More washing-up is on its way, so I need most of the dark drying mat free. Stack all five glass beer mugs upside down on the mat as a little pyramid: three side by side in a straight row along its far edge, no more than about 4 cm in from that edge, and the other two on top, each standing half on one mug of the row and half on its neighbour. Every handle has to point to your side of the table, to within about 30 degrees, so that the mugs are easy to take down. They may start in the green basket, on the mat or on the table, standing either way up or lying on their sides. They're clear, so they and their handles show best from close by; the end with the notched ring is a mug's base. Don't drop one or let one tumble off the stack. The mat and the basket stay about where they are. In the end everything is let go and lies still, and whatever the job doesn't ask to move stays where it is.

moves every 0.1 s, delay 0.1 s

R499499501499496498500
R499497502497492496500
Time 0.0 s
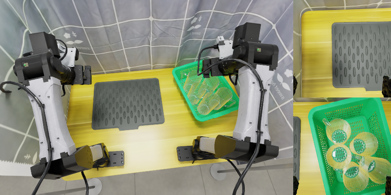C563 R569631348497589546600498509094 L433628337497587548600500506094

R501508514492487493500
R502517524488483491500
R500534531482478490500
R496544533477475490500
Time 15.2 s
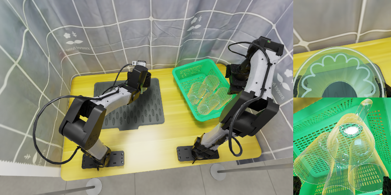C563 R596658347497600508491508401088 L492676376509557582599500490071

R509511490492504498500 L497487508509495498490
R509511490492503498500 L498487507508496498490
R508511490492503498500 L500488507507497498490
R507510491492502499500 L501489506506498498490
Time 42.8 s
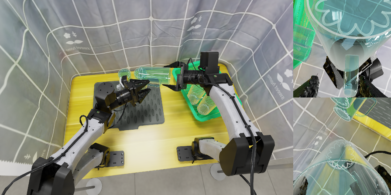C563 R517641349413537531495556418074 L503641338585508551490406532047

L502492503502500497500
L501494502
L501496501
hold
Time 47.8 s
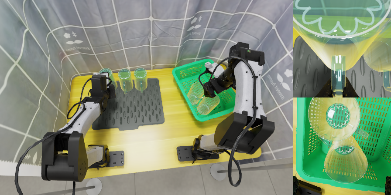C563 R578659338497600508584498554094 L448682357494571570599497511010

R511523490490495497500 L498495503
R509518491491497498500 L499495503
R507518491491499498500 L499495503
R506518491491500499500 L499496502
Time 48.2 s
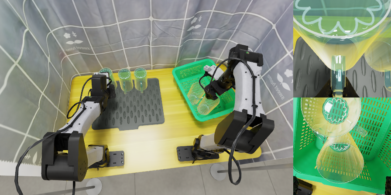C563 R580661338498600507582497557094 L448681357493571570599498511010

R506518491491500499500 L500498501
R505515492492500499500
R503508494495500499500
R501502497
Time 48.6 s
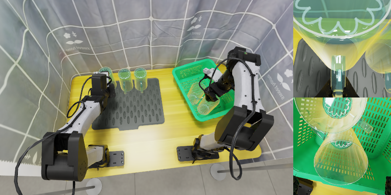C563 R581665337499600501582500558094 L447681358492571570599499512010

hold
hold
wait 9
R502508503501500498500 L502506500501499500491
R504516507502501496500 L503513500
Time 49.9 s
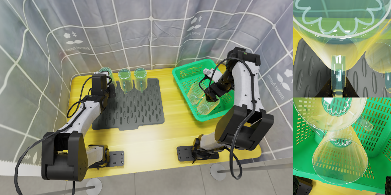C563 R581665336500600500582500558094 L448681358492571570599500511010

R503524508502500497500 L506516500
R502525510503500498500 L506518499501500500491
R501524511504500499500 L504513500502500499491
R501523511504500499500 L500506503504499499491
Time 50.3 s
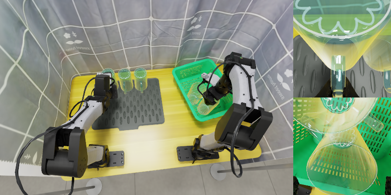C563 R582673335500600497582502558094 L450685358493572569600501509010

R501521510504500499500 L498505503504498499491
R501519509504500499500 L498509500502498499491
R500517507503500499500 L498511497
R499516505 L498510496
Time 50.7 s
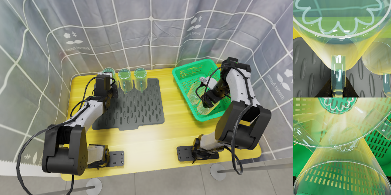C563 R582679335500600496582502558094 L450685359493570571600500509010

R500511505 L498508497
R500506507 L498507497
R501501509503500499500 L498507497
R500500508503500499500 L498506497
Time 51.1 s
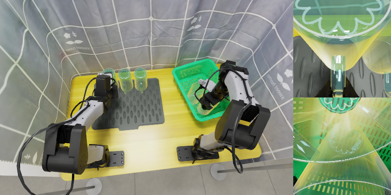C563 R581682334500600496582502558094 L450685359493571571600501509010

R500500508 L498505497
R500499508503500499500 L498502499
R500499507
R501499505
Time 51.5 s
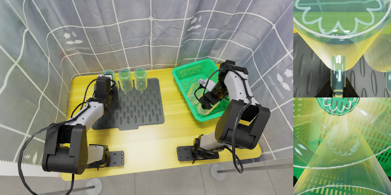C563 R581683335500600497581502558094 L450687358493570571599500510010

R501499503
R500499502
hold
hold
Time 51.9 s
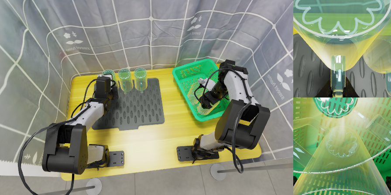C563 R581683335501600498581501558094 L450687359493570571599500511010

hold
hold
R500500501500500500467 L500502500500501500527
R500500501500500500467 L500504499500501500527
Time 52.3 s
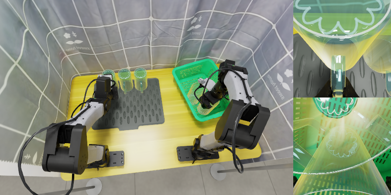C563 R581683336501600498582500558079 L450687359493570571599500511015

R501500501500500500482 L501504499500501500521
R501500500500500500488 L500506497
R500490498500500500488 L500505489496500501500
R499480496499500501488 L500504481493499501500
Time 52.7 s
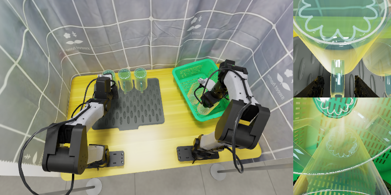C563 R581683336501600498582500558074 L450686359493568573599499511036

R496470494499498502490 L501497477493499501500
R493464490499497503490 L502490474494500500500
R487460481499495504490 L506487465490498492500
R482454475501494504490 L509487457486497485500
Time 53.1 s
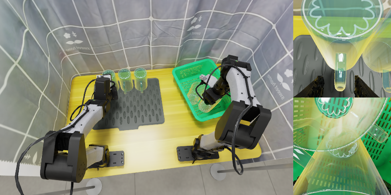C563 R582675337501600498582500558074 L450682355492568573599498513036

R474446468506492505490 L520484454478492471519
R468441465510491507490 L530477456473489459519
R456445463516493512490 L539471462467485450528
R447451463519495516490 L543470463462483444518
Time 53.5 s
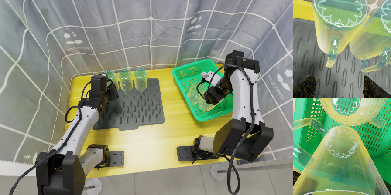C563 R577661331499600507579496561074 L454673349504575566594476522059

R433454480527497525490 L549470464455484442529
R425453497534499532490 L553473464449485441520
R419459515530501543490 L557469465445487442513
R417465527525501550490 L559463466444488442500
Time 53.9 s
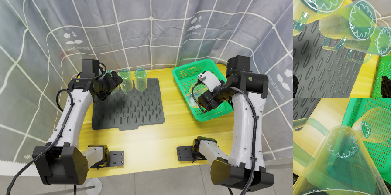C563 R559647325480592533578494563074 L465661348536581547566443548092

R418469538514500555490 L561455469442491444500
R419468542508498557490 L562449472441494445500
R428471538501497551490 L556455480447496453500
R437478533496495545490 L548462486454498460500
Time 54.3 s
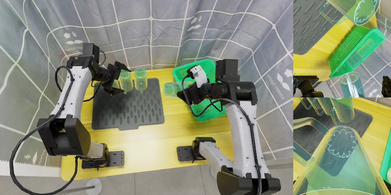C563 R533643333438568540573531561074 L481649350574565517528447580093

R453486523495494533490 L540474482464500471500
R466491515496494524490 L533482481473502479500
R479488507501495516490 L523485480480502486500
R486487503504496511490 L515488483484502489500
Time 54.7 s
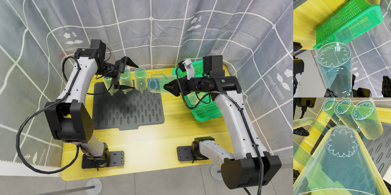C563 R523644338424557532563552557074 L489645349585553506519459589093

R491487501506496508490 L509490486487502491500
R492488500506496507490 L508492487488502492500
R493489499506496506490 L507492487488502493500
R493490499506496505490 L507491487489502493500
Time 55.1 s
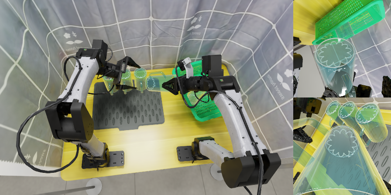C563 R522643339422554531561555557074 L491645349586550504518461590093

R495491499506497504490 L506492487489502494500
R496491499505497503490 L505493487491501496500
R498493499504498502490 L503495489493501497500
R499494499503499501490 L501498492494500499500
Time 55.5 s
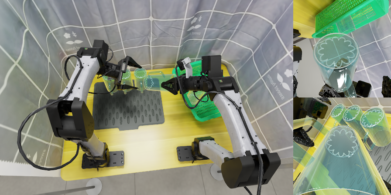C563 R520642339419550531557556560074 L493643347589546500517466592093

R500497499 L500499495496500500500
L499500497
hold
R501502500
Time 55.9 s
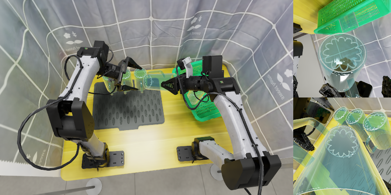C563 R520641339418548531556555562074 L493642346589545498517469594093

R501502500
R501502500
R501502500
R501502500
hold
R501502500
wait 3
R501502500
hold
L506506503501499502500
L513511504502499503500
L520513504502500503500
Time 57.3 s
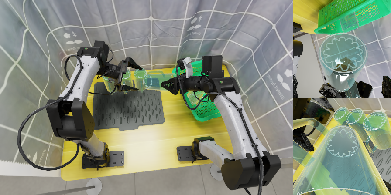C563 R520641339418548531556555562074 L493643346589546498517470594093

L522511503503500503500
L520507504504499502500
L517507503504499501500
L515506502504498501500
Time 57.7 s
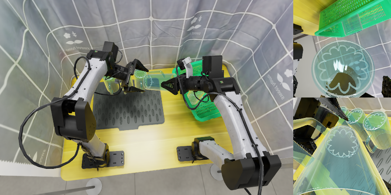C563 R520641339418549531556555561074 L500647345588547495520472594093

L514505502505498500500
L513500503506498499500
L512495504507498498500
L511494503507499498500
